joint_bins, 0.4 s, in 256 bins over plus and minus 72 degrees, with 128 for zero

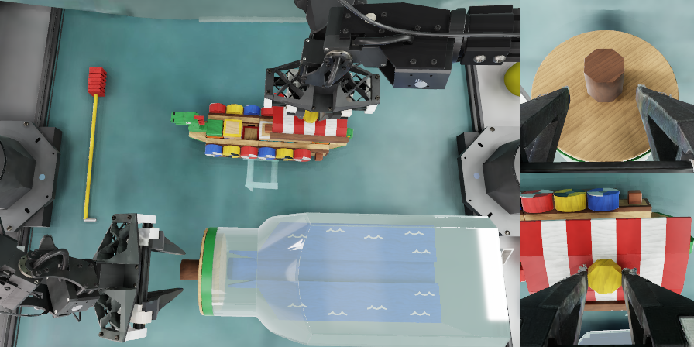R joints -11 10 8 -2 72 82, 82 -79 144, 2 0 -100, -5 -100 0, 23. L joints -34 -6 38 29 36 126, -160 126 130, -1 -50 -86, 100 -2 0, 46. Camera -126 4 667, 21 -1 -98, 1 -100 1

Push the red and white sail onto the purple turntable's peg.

128 129 129 129 127 127 0 128 128 128 128 128 128 183
